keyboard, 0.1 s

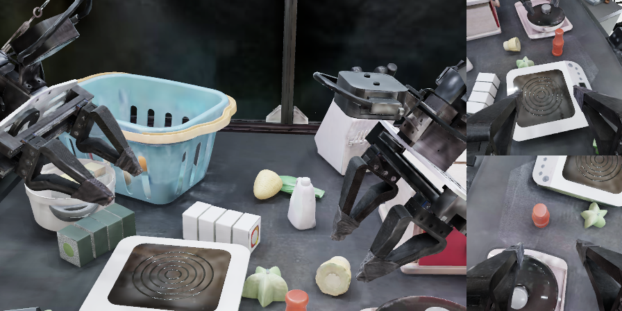R 109 313 474, -61 78 -11, -18 0 98, 58. L -115 281 550, 85 47 -26, -29 -1 -96, 58. Camera 425, 0 42 91, 100 0 0

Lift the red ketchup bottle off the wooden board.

R> a10 f9 s5 x5
